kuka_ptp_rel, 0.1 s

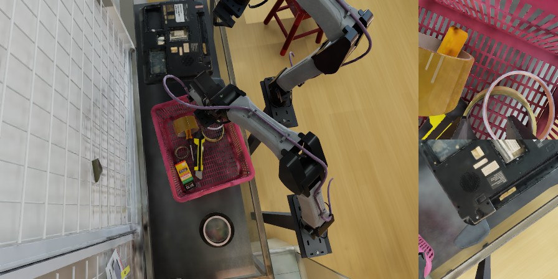R joints -50 73 89 -78 -7 -12, 193 -426 310, 39 -28 -88, -59 -81 -1, 90. L joints -57 127 109 -54 -5 3, 290 -183 104, 23 -21 -95, -84 -54 -9, 24. Camera 324 130 928, -4 -27 -96, -99 16 0

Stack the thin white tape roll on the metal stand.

R: GRIP(89.6)
L: PTP_REL {A1 -0.07, A2 0.05, A3 0.12, A4 -0.13, A5 -0.22, A6 -0.17}
L: GRIP(25.5)
